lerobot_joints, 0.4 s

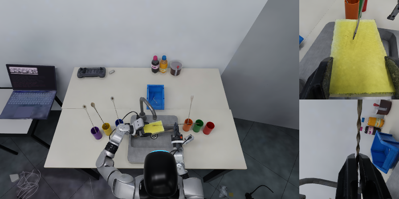R joints -3 -4 17 -27 76 -15 -15, 337 -109 170, 99 2 14, 14 -16 -98, 5. L joints -46 45 -27 6 -35 22 -55, 330 40 126, 22 -90 -39, -97 -24 0, 58. Camera -86 32 1086, 54 1 -84, 0 -100 -1
{"right_j1.pos": -2.9, "right_j2.pos": -4.1, "right_j3.pos": 17.2, "right_j4.pos": -26.8, "right_j5.pos": 75.9, "right_j6.pos": -15.4, "right_j7.pos": -14.7, "right_grip.pos": 6, "left_j1.pos": -45.6, "left_j2.pos": 45.4, "left_j3.pos": -27.0, "left_j4.pos": 5.7, "left_j5.pos": -35.2, "left_j6.pos": 22.3, "left_j7.pos": -55.0, "left_grip.pos": 70}

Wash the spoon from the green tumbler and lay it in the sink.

{"right_j1.pos": -2.8, "right_j2.pos": -4.1, "right_j3.pos": 17.4, "right_j4.pos": -26.9, "right_j5.pos": 76.0, "right_j6.pos": -15.4, "right_j7.pos": -14.7, "right_grip.pos": 0, "left_j1.pos": -47.7, "left_j2.pos": 44.5, "left_j3.pos": -27.2, "left_j4.pos": 2.8, "left_j5.pos": -36.2, "left_j6.pos": 26.7, "left_j7.pos": -52.6, "left_grip.pos": 42}
